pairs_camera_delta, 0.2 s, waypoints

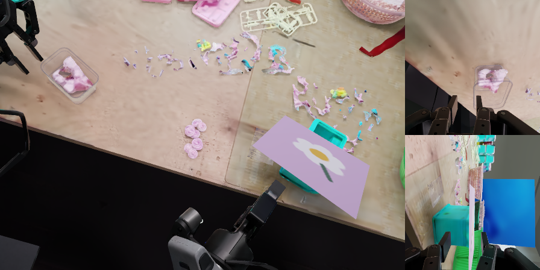R 120 100 823, 59 -66 47, 20 -45 -87, 46. L -307 -131 846, 36 63 69, 66 -69 28, 30. Camera 861, 15 -36 -92

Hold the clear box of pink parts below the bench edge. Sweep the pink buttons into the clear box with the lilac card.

R: position x=+0 y=-6 z=+2 rotation rx=+2.3 ry=+0.8 rz=+0.5 grip=-1 | L: position x=+4 y=-7 z=-2 rotation rx=-1.0 ry=+0.4 rz=-1.4
